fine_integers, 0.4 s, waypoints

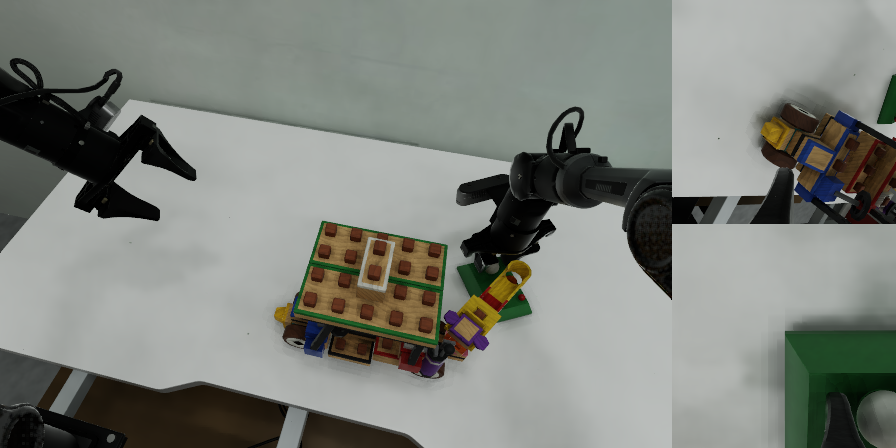R 410 -205 48, 1 0 -100, 46 -89 1, 42. L 312 262 225, 19 -61 -77, 47 -63 62, 73. Camera 21 -22 643, 56 12 -82, 21 -98 0
41049,-20517,4768,30468,7469,177,4165,31209,26192,22534,23461,6778,174,7300

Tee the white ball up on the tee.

40551,-20432,4481,30557,7408,-14,4098,31200,26206,22530,23470,6779,177,7329
